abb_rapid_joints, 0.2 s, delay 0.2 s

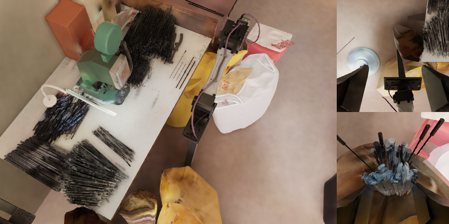R joints -88 158 97 22 -7 4, 45 -911 -132, 15 -77 -62, -99 -8 -13, 61. L joints 12 85 110 -87 6 11, 272 356 321, 47 0 -88, 0 -100 0, 87. Camera -101 194 1121, 19 -39 -90, -89 -45 0
T_ROB_R: MoveAbsJ [-88.1,157.9,97.1,21.7,-6.9,4.1], vmax, fine, tool0;
T_ROB_R: g_MoveTo 61.3;
T_ROB_L: MoveAbsJ [12.0,85.0,110.1,-87.3,5.7,10.7], vmax, fine, tool0;
T_ROB_L: g_MoveTo 86.9;

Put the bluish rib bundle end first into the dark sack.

T_ROB_R: MoveAbsJ [-88.1,158.0,96.3,24.3,-6.3,4.0], vmax, fine, tool0;
T_ROB_R: g_MoveTo 20.5;
T_ROB_L: g_MoveTo 87.0;
